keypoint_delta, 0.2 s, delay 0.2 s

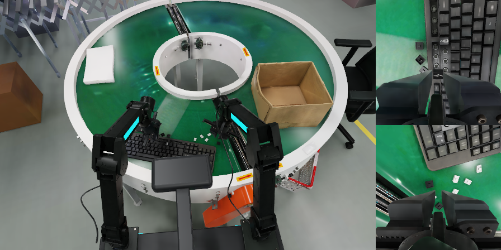R 110 901 553, -15 99 8, -88 -17 44, 10. L -173 894 558, 13 98 13, -23 16 -96, 15. Camera 961, -2 82 57, 100 3 0

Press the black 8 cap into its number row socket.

R492518506534498487538509475 L507523505478499492470508464
